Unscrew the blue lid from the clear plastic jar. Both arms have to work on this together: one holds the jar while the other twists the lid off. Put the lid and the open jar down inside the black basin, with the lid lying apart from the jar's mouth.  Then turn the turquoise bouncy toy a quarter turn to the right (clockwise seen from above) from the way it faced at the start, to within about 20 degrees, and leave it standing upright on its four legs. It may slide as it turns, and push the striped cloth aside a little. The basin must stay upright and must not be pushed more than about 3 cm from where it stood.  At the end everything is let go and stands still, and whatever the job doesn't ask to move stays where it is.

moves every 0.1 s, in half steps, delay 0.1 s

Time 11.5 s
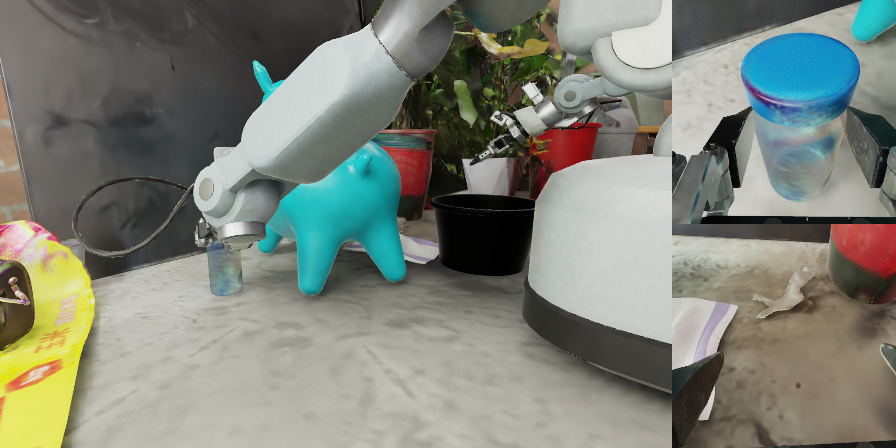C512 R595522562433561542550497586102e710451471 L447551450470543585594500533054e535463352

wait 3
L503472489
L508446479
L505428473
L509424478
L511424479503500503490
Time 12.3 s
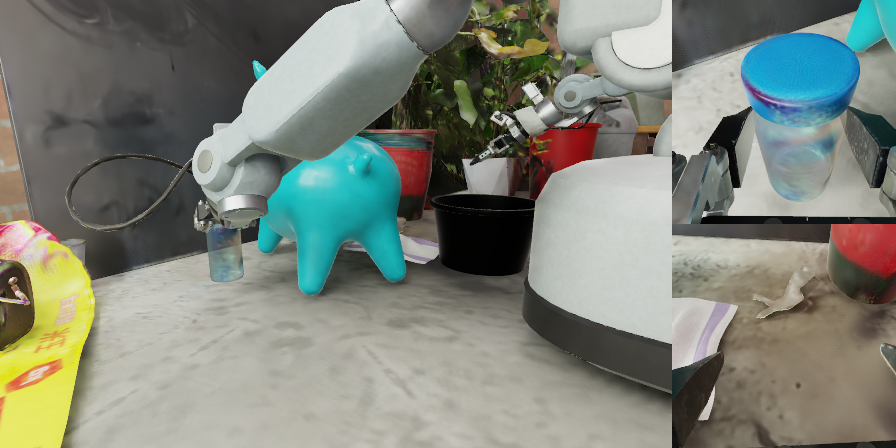C512 R595522562433561542550497586102e710451471 L449542446470543585594499534054e537459343

L512424481
L516426491500502508490
L517422501499502514490
L518434505501502513490
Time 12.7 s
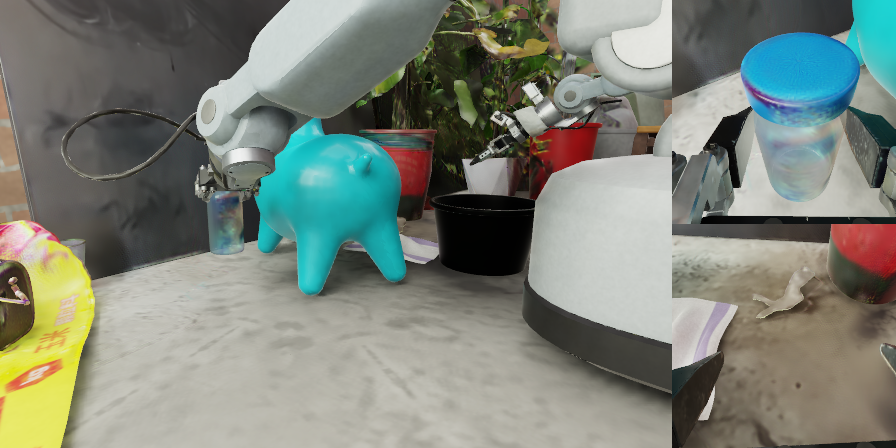C512 R595522562433561542550497586102e710451471 L451528443468542585594503534054e540452332

R485486481497498506479 L521438511501502516490
R469472463491496511479 L521434516501502521490
R461464452490496512484 L526428528502502523490
R462464453491496514500 L527432532502502526490
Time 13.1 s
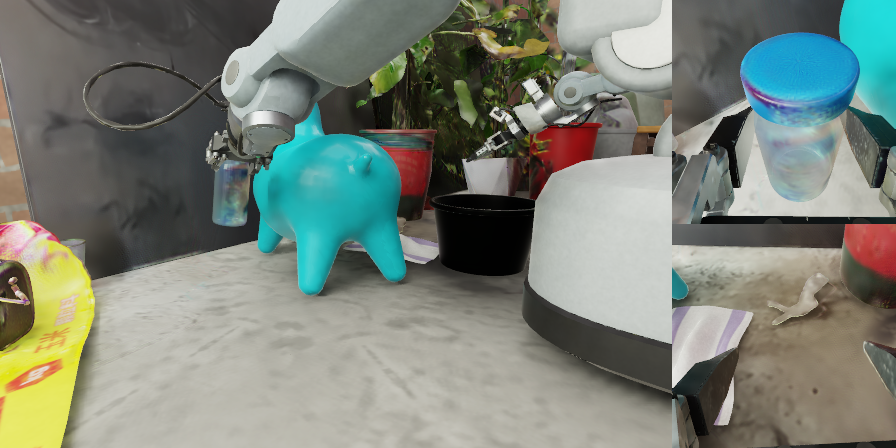C512 R591518557429559538549502587083e710451470 L455515445464537585593515533054e544448326

R461464452491496514500 L528434536502502526490
R462466453491496514500 L530434538502502526490
R461464452491496514500e503496494 L530434538502502526490
R462466450490494512500e504496496 L530436538502502526490
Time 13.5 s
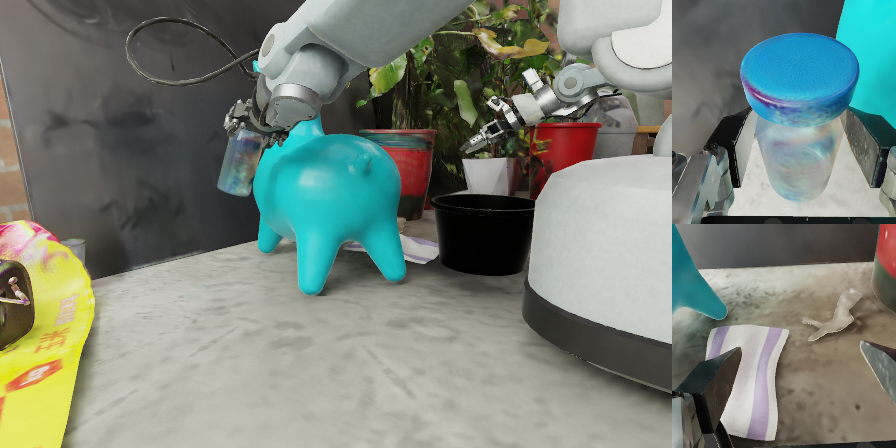C512 R584511548423554533546513588081e710452467 L460503452458530586589532532054e547446324

R461466449491494511500 L532440538500502527490
R462466450490496512500 L537442540500502527490
R461466449491496514500 L539446543502502526490
R462466450491494514500 L539446543503502524490
